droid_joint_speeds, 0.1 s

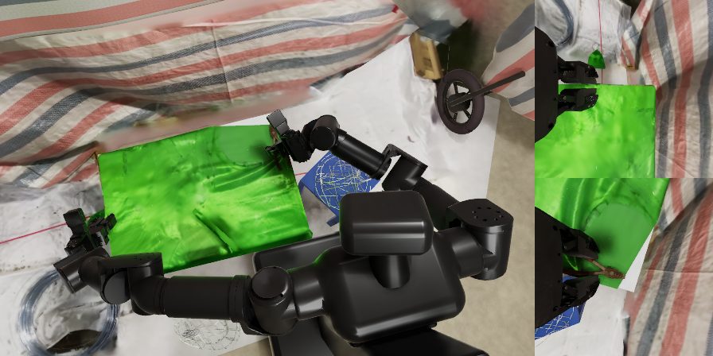R joints -43 -2 50 -73 -77 59 -55, 488 85 12, 41 17 -89, 37 -93 0, 39. L joints 120 107 55 -34 108 -5 -41, 355 751 14, 58 0 -81, 1 -100 0, 9. Camera 78 220 1216, 23 -6 -97, -24 -97 0

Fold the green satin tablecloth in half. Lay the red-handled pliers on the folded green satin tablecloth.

[0.00, 0.00, 0.00, 0.00, 0.00, -0.01, 0.01, 1.00, -0.73, -0.51, -0.03, -0.80, -0.69, 0.29, 0.37, 1.00]
